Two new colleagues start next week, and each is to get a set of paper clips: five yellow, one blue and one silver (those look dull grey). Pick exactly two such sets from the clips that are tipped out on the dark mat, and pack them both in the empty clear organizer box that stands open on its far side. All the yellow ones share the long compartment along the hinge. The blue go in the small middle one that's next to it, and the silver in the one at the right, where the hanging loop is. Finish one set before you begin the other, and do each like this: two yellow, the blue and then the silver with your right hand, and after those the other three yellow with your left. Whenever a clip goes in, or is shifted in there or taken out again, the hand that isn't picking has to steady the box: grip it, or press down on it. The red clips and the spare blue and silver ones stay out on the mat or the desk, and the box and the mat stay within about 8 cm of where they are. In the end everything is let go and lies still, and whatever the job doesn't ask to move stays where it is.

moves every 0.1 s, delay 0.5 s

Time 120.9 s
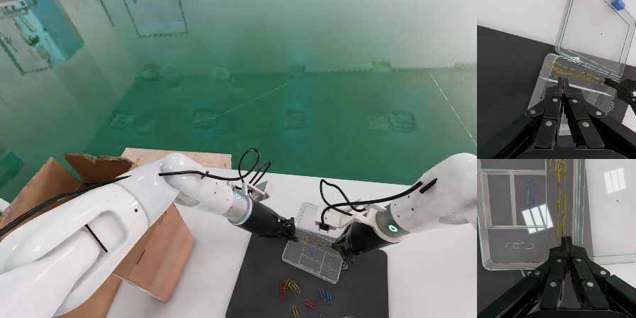C549 R547674310481597518547493588000e568555245 L520671318558582501582442496000e439566272

Re505501498 L498503497
Re505501498 L498503497
Re505500498 L498503497
Re505500498 L498503497
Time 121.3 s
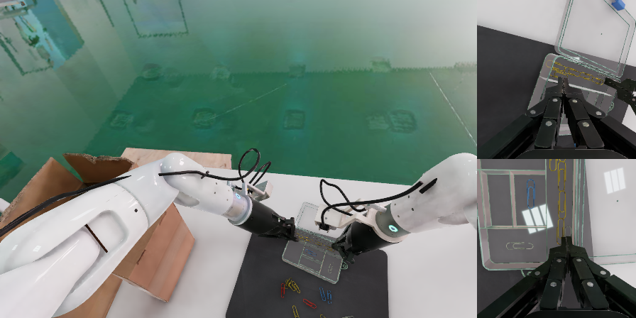C549 R547674310481597518547493588000e568555245 L520671318558582501582442496000e439566272

Re505501498 L498503497
Re505501498 L498503497
Re505500498 L498503497
Re505500498 L498503497
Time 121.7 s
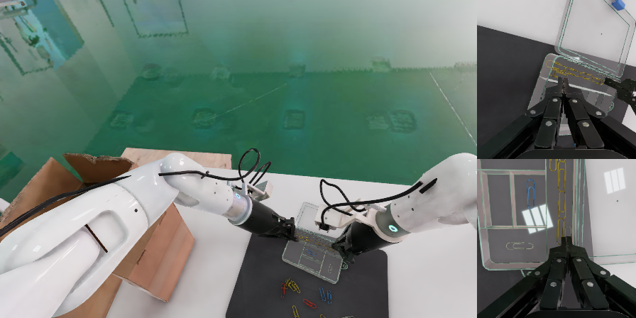C549 R547674310481597518547493588000e568555245 L520671318558582501582442496000e439566272

Re505501498 L498503497
Re505501498 L498503497
Re505500498 L498503497
Re505500498 L498503497
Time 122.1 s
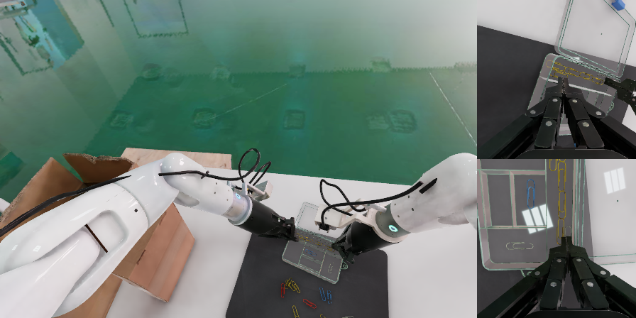C549 R547674310481597518547493588000e568555245 L520671318558582501582442496000e439566272

Re505501498 L498503497
Re505501498 L498503497
Re505500498 L498503497
Re505500498 L498503497
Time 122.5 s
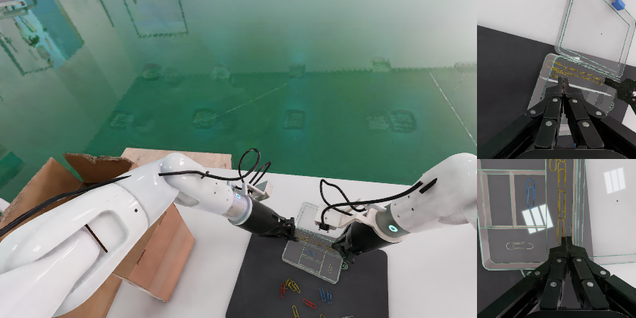C549 R547674310481597518547493588000e568555245 L520671318558582501582442496000e439566272

Re505501498 L498503497
Re505501498 L498503497
Re505500498 L498503497
Re505500498 L498503497
